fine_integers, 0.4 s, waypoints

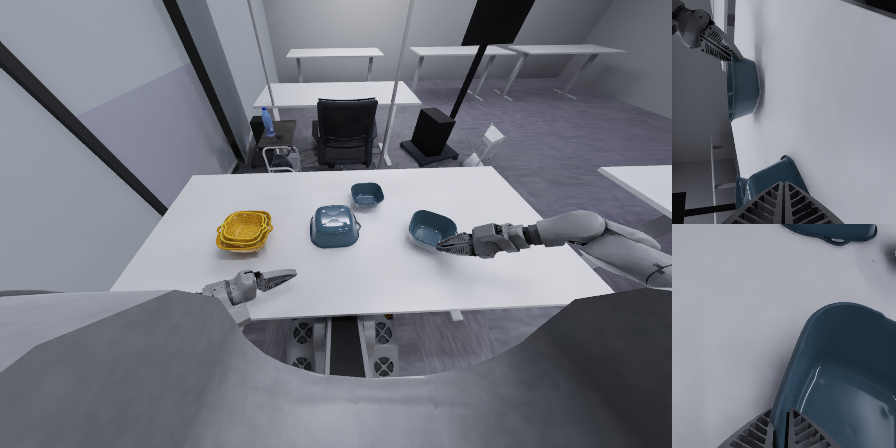R 270 -367 61, 32 58 -75, 95 -14 29, 6. L 151 170 98, 47 -82 -31, -16 27 -95, 0. Base. Head 0 51. Camera -113 25 672, 63 0 -77, 0 -100 -1
26969,-36712,6142,-19932,-19058,-9863,619,15095,17009,9767,-5988,22483,-16272,0,0,0,0,0,8830

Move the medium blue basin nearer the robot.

27213,-36725,7318,-19916,-19110,-9936,0,15103,17017,9759,-5981,22493,-16254,0,0,0,5,0,8807
